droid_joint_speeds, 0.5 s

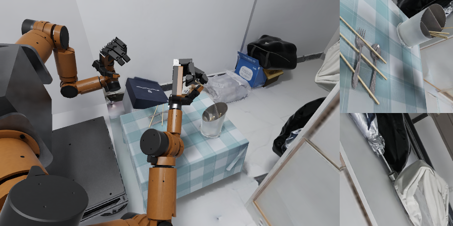R joints 137 -80 59 90 97 3 34, 618 -152 358, 95 -23 -19, -26 -34 -90, 9, tips -96 -83 139, -82 -93 137, -53 -103 135, -37 -90 42, -19 -109 34. L joints -81 -101 -108 108 -142 -78 -60, 340 167 305, 29 -82 -50, 59 -26 77, 84, tips -95 67 155, -127 154 153, -103 174 151, -37 90 43, -19 109 35. Camera 223 -673 794, 30 65 -70, 91 -42 0

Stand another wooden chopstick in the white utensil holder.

[-0.07, 0.06, 0.42, -0.06, -0.37, -0.86, -0.21, 0.95, 0.000, 0.000, 0.000, 0.000, 0.000, 0.000, 0.000, 0.000, 0.000, 0.000, 0.000, 0.000, 0.000, 0.000, 0.000, 0.00, 0.00, 0.00, 0.00, 0.00, 0.00, 0.00, 0.44, 0.000, 0.000, 0.000, 0.000, 0.000, 0.000, 0.000, 0.000, 0.000, 0.000, 0.000, 0.000, 0.000, 0.000, 0.000]
